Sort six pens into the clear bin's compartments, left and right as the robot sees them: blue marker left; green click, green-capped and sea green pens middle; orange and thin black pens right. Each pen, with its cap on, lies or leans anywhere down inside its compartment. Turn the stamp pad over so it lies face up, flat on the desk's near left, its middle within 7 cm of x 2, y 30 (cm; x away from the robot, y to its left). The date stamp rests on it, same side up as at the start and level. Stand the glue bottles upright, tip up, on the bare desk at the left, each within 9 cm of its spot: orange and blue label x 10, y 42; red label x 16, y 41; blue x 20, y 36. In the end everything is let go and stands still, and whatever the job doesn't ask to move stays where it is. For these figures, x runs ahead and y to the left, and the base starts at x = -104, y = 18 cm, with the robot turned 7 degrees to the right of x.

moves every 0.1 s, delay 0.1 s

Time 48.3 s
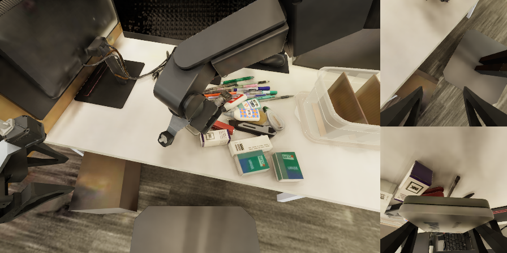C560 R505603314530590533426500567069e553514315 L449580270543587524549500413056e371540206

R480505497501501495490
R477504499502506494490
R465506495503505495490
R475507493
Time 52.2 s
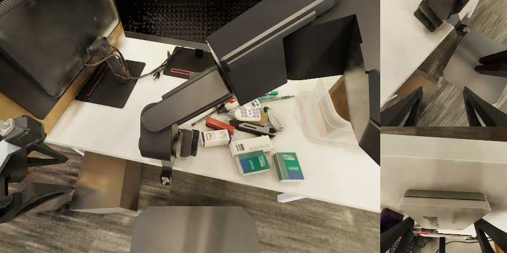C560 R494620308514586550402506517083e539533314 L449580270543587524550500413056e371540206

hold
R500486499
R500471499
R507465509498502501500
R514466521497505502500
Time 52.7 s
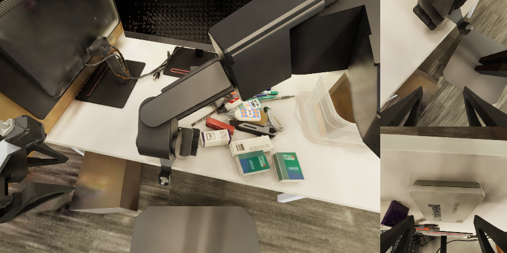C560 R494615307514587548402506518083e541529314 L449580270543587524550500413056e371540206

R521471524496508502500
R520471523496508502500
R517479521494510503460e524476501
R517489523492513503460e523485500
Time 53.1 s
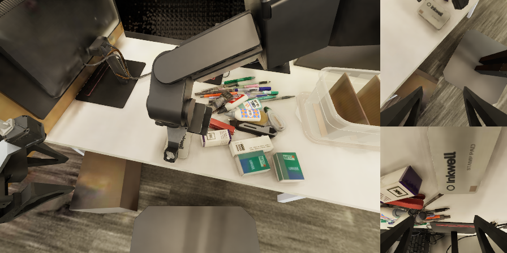C560 R502604316516592537405505529069e553519316 L449580270543587524550500413056e371540206

R519494526492515502466
R518494528492516503487
R518494528491516503500
R517493528492517503500
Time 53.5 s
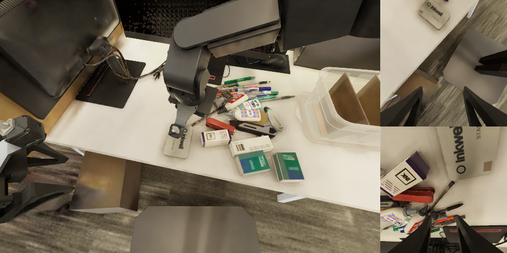C560 R510603323518597518412508546034e562517316 L449580270543587524550500413056e371540206

R517493529492517503500
R518493528492516503500
R518493530492517503500
R518494529491517503500
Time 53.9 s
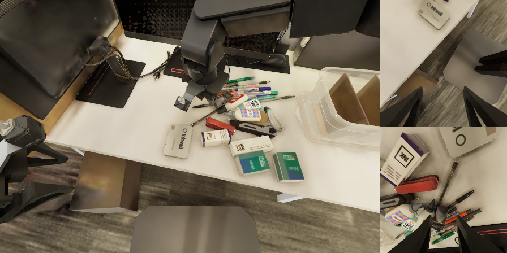C560 R516603330517599502421512561034e567517315 L449580270543587524550500413056e371540206

R517500528493516503500
R515505524494513502500
R510507513496509502500e498503500
R505512506499504501500e496504501
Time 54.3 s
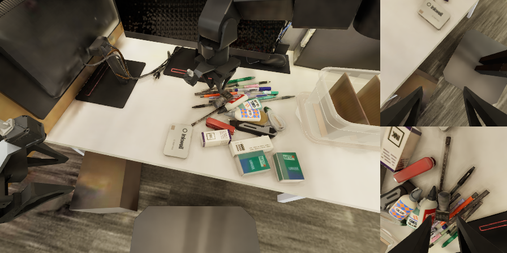C560 R522603340510599487434516574034e569518315 L449580270543587524550500413056e371540206

R505512502
R501511500
R500512499499501500500
R499510499e493502501
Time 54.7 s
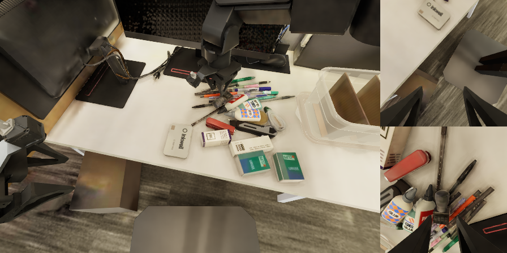C560 R524606340511599488434516573034e569520315 L449580270543587524550500413056e371540206

R499508501e492499501
R503507502
R499506502
R497504501
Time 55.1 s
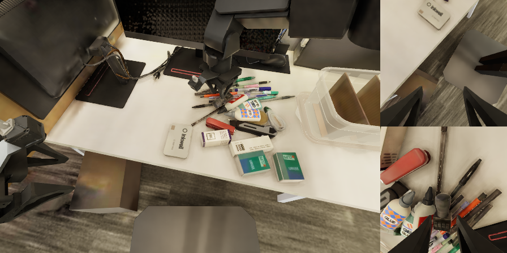C560 R525610341511599488435516574034e568521315 L449580270543587524550500413056e371540206

R496504498
R495502498e492497501
R495501499e491496501
hold
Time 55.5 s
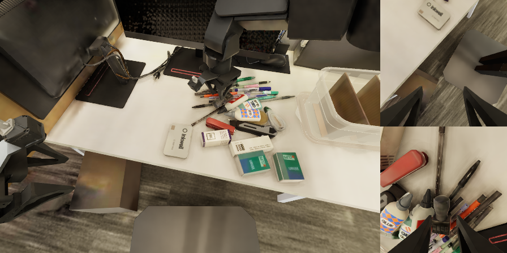C560 R525611340510599486435517574034e568522315 L449580270543587524550500413056e371540206

R498498501
R499498502
R499498501
R500498501
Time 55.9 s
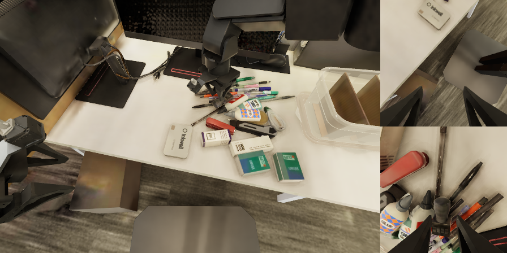C560 R524611340511599487435517574034e567521316 L449580270543587524550500413056e371540206

hold
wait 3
R501504498499501500500
R503507495499502500500
R504513494
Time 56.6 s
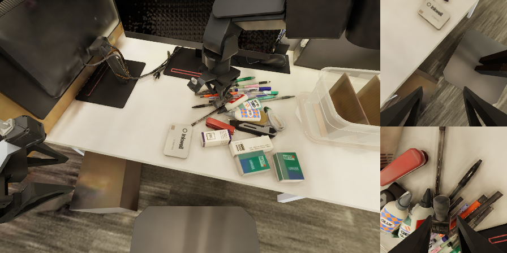C560 R524611341511599487436516575034e567521316 L449580270543587524550500413056e371540206

R505517493
R505518493
R504520491
R504513494
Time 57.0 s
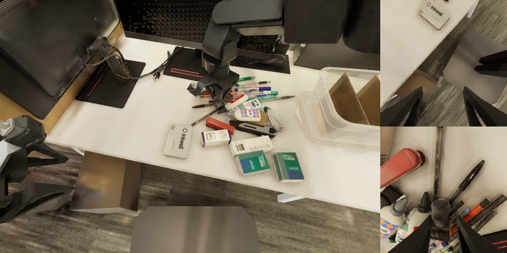C560 R525615340512599488435517575034e566523316 L449580270543587524550500413056e371540206

R503505497
R503503499499501500479e499499500
R502503499499501500479e499499500
R505503500499501499489
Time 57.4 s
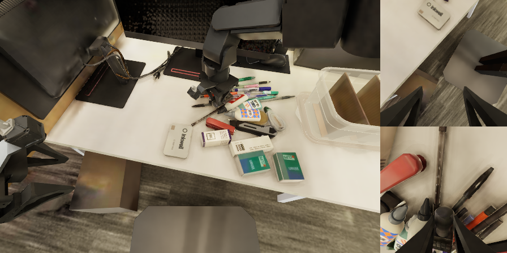C560 R525617339511599486436517575025e566524316 L449580270543587524550500413056e371540206

R503503500500501500489
R502503500500501500489
R502497501
R501491503
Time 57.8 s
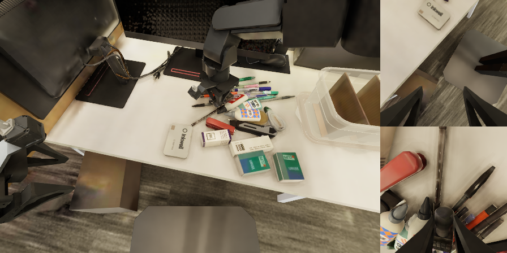C560 R525617339511598486436517575025e566522316 L449580270543587524550500413056e371540206

R500473505
R499456506
R501467507
R501488503
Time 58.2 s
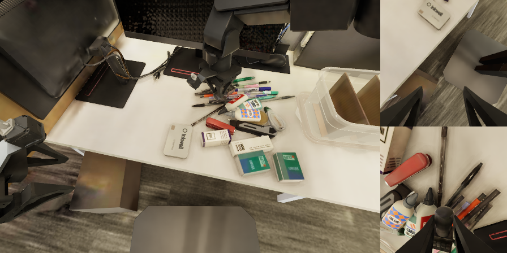C560 R524606340510599486437517576025e566517315 L449580270543587524550500413056e371540206

R503504497
R503505496
R502505496
R502505496
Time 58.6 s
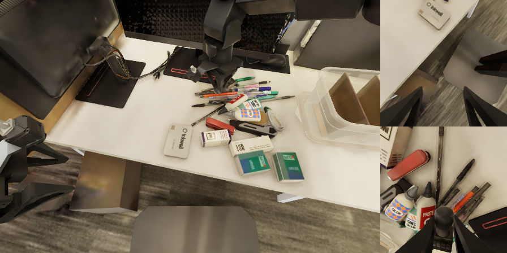C560 R524603341510599488436516575025e566513315 L449580270543587524550500413056e371540206

R502504497
R502502499
hold
hold
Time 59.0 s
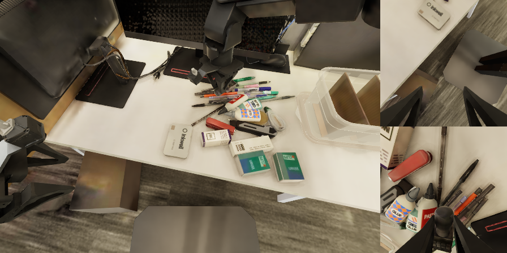C560 R525604341510599487436517575025e566514315 L449580270543587524550500413056e371540206

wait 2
R489500488500497499490
R480501478501494499490
R474499471500491499490
R470496470501490499490
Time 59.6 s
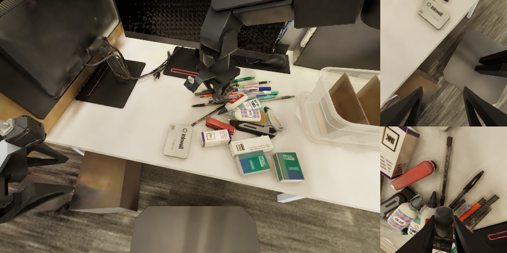C560 R521607335512598487434518573025e565514315 L449580270543587524550500413056e371540206

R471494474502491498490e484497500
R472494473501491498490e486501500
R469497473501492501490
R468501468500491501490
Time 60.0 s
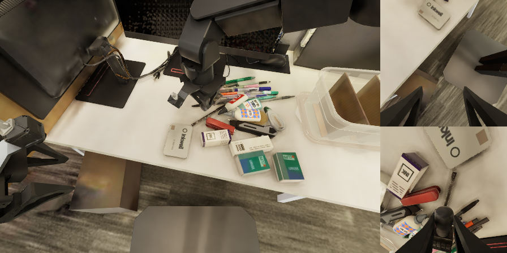C560 R511605324516598492427517566025e558513315 L449580270543587524550500413056e371540206

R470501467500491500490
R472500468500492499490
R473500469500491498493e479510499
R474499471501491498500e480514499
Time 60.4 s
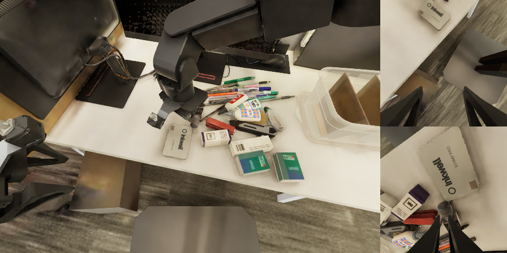C560 R501605314518598495421518559012e551514315 L449580270543587524550500413056e371540206

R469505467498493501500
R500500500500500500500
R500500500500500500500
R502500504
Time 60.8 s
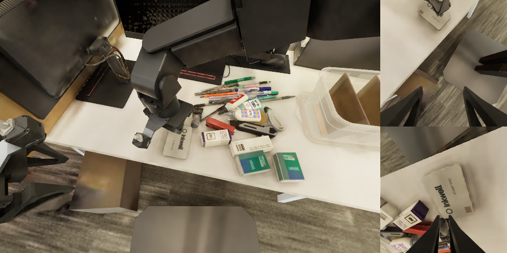C560 R496606307519598495418519554012e545517315 L449580270543587524550500413056e371540206

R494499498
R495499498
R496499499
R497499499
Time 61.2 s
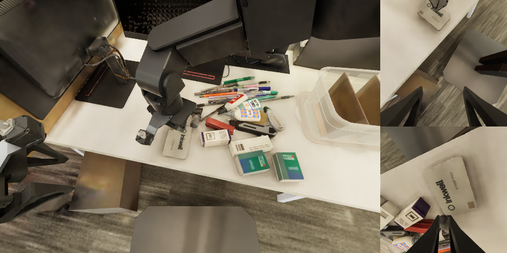C560 R496606308519598495419519555012e548518315 L449580270543587524550500413056e371540206

R503499510503492503531
R509500521506485505531
R513500522505486507518
R515501523505486507500
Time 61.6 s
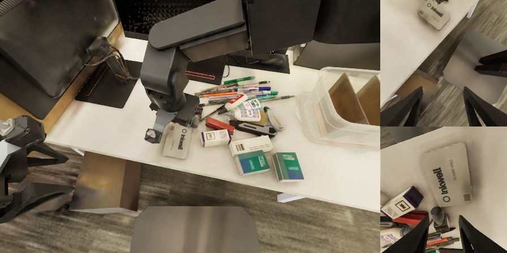C560 R499607316515599509409510539042e552521316 L449580270543587524550500413056e371540206

R508500509501493505500
R504500506500494505500
R505500512503490504500
R506502509501494505500e518509499
